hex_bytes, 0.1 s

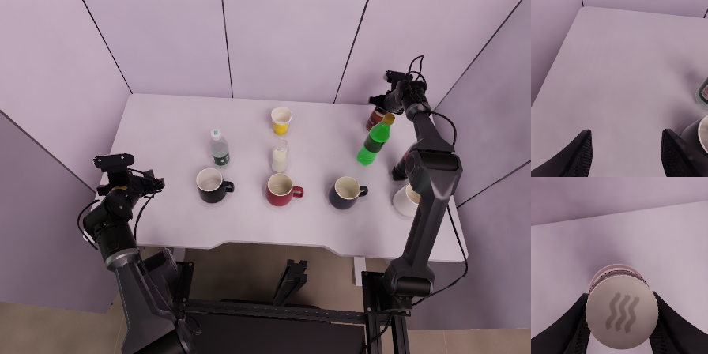R 424 796 681, 10 87 48, 98 0 -21, 36. L -303 681 352, -11 66 74, 99 1 14, 49. Camera 925, 2 89 46, 100 -2 0

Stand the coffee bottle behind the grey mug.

8507FE7BE80B8487FBFFF8008008008008008007F4
